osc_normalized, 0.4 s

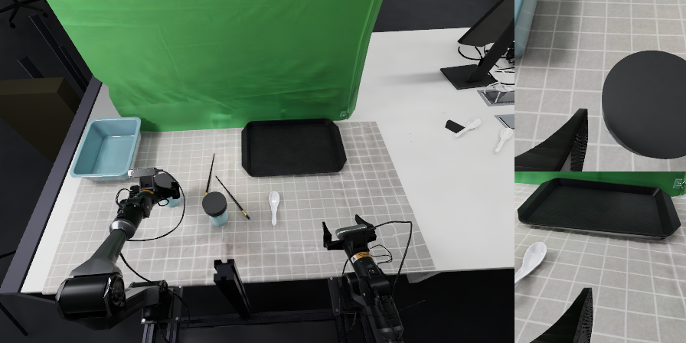R 173 -275 145, 93 11 -36, 14 -99 6, 100. L 332 311 142, 69 3 -72, 4 -100 -1, 100. Camera -146 -21 950, 55 0 -84, -4 -100 -2

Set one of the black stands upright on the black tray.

[0.000, 0.000, 0.000, 0.000, 0.000, 0.000, -1.00, 0.086, 0.007, -0.096, 0.001, 0.002, 0.002, -1.00]
